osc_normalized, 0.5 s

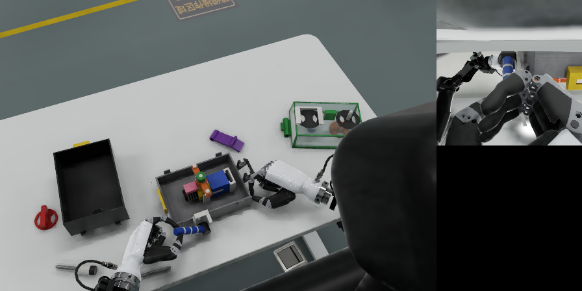R 390 -89 32, 1 96 -27, 88 12 47, 0, tips -66 122 182, -75 151 201, -73 119 151, -92 124 140, -112 129 130. L 359 102 67, 3 -100 -8, 100 3 1, 15, tips 49 118 184, 52 170 195, 53 126 143, 74 131 135, 94 134 126. Camera -26 173 968, 51 -22 -83, -39 -92 0

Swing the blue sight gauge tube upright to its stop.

[0.000, 0.000, 0.000, 0.000, 0.000, 0.000, 1.00, 0.000, 0.000, 0.000, 0.000, 0.000, 0.000, 0.000, 0.000, 0.000, 0.000, 0.000, 0.000, 0.000, 0.000, 0.000, 0.011, -0.003, -0.007, -0.003, 0.004, -0.004, 1.00, 0.000, 0.000, 0.000, 0.000, 0.000, 0.000, 0.000, 0.000, 0.000, 0.000, 0.000, 0.000, 0.000, 0.000, 0.000]
